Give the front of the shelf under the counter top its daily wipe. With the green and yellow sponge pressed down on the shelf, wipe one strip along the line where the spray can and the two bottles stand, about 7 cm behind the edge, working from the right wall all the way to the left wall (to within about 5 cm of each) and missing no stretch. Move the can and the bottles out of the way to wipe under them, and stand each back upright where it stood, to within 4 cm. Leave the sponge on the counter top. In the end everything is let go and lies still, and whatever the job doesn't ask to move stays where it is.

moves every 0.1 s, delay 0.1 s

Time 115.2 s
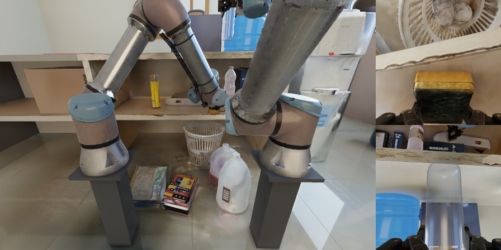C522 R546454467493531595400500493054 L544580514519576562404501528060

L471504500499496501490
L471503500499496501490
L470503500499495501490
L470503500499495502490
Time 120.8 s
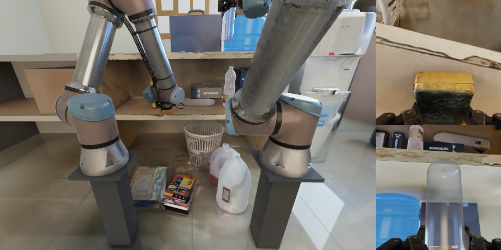C522 R546454467493531595400500493054 L460581516486576563403501477060

L470504498499495501490
L470504498500495501490
L470504498500495501490
L470504498499495501490
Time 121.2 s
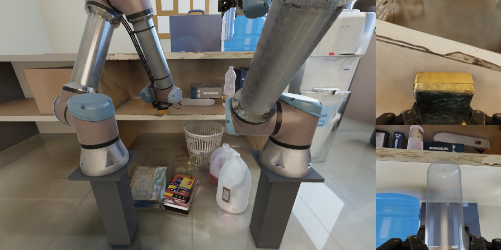C522 R546454467493531595400500493054 L455581516484576562403501474060

L470504498499495501490
L470504498499495501490
L470504498499495501490
L470504498499496501490
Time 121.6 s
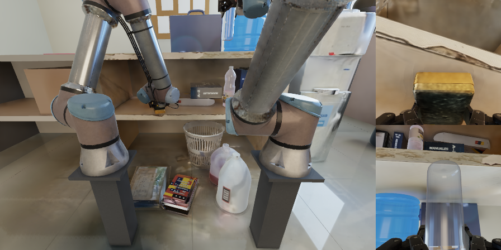C522 R546454467493531595400500493054 L449581516482576562404501471060

L470504497499496501490
L470504497499496501490
L470504498499495501490
L470504498499495501490
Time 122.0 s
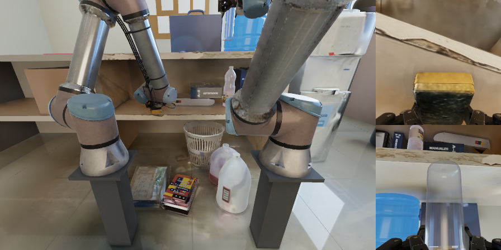C522 R546454467493531595400500493054 L443581517480576561405501468060

L470504498499495501490
L470504497499495501490
L470504497499495500490
L470504497499495500490
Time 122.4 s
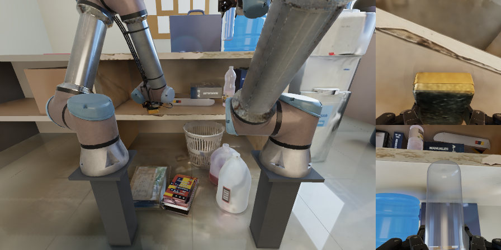C522 R546454467493531595400500493054 L436581517477576561407501464060

L470504497499495500490
L471504498499495501490
L471504498499495501490
L471504498499495501490
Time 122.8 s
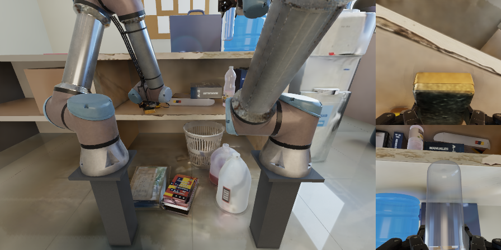C522 R546454467493531595400500493054 L430581517475576560408501460060

L471504497499495501490
L470504497499495501490
L470504497499496501490
L470504498499496501490
